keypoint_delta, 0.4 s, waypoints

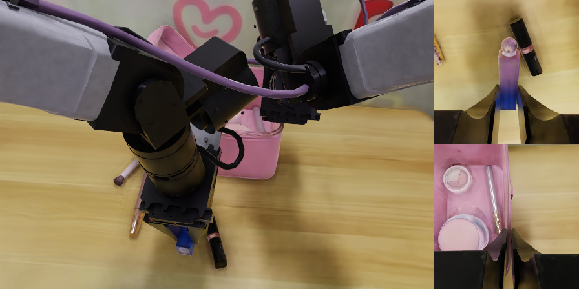R 107 353 470, 9 57 82, 99 0 -11, 5. L -31 396 275, 14 94 30, 97 -7 -22, 18. Camera 458, 1 67 74, 100 -1 0

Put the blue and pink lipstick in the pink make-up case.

R500500500504500499495500500 L497420592541477510580484503
